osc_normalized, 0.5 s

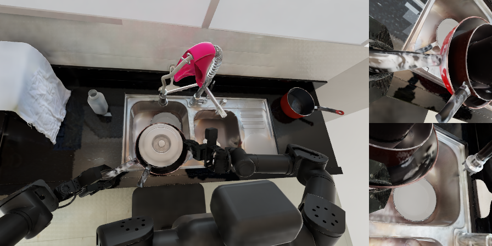R 350 0 76, 51 39 -77, 23 -92 -32, 3. L 210 342 81, 28 -54 -79, -89 -45 -1, 36. Camera 149 202 1004, 30 -21 -93, -6 -98 20

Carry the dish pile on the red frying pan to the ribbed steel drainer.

[0.021, 0.431, -0.002, 0.001, 0.002, 0.037, 1.00, -0.031, 0.410, 0.003, -0.008, -0.001, 0.033, 1.00]
